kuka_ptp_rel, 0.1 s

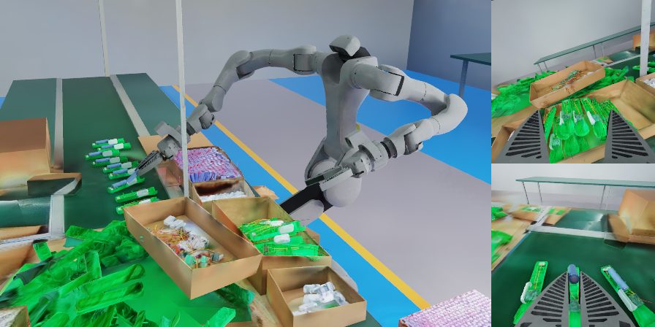R joints 4 -55 -118 -98 104 0 -34, 749 -222 102, 81 8 -57, 11 -99 3, 18. L joints 158 -5 -54 -157 -26 12 -31, 312 410 226, 94 -3 -35, -13 -95 -28, 119. Camera 1006 1684 818, -32 -88 -34, -94 34 0

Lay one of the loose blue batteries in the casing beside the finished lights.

R: PTP_REL {A1 -1.50, A2 2.10, A3 0.38, A4 3.35, A5 0.21, A6 0.85, A7 0.89}
R: GRIP(14.0)
